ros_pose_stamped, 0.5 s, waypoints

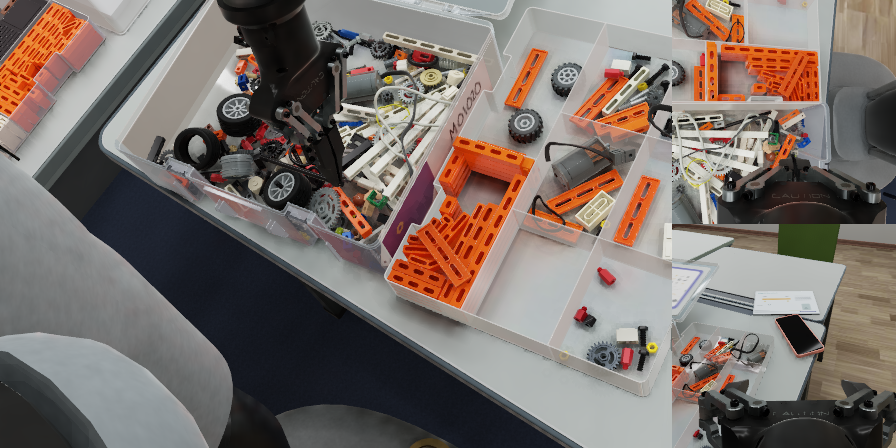R 301 -333 183, 79 19 -58, 26 -97 3, 101. L 284 48 78, -28 -13 -95, -96 0 29, 4. Camera 67 -355 715, 24 50 -84, 50 -80 -33
right_pose: {position: {x: 0.3008, y: -0.3326, z: 0.1825}, orientation: {x: -0.881, y: -0.123, z: -0.454, w: 0.047}}
right_gripper: {position: 0.1010}
left_pose: {position: {x: 0.2843, y: 0.0481, z: 0.0777}, orientation: {x: 0.705, y: -0.691, z: -0.056, w: 0.148}}
left_gripper: {position: 0.0036}

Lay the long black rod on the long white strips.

left_pose: {position: {x: 0.3197, y: 0.0411, z: 0.0762}, orientation: {x: 0.580, y: -0.807, z: -0.037, w: 0.106}}
left_gripper: {position: 0.0000}
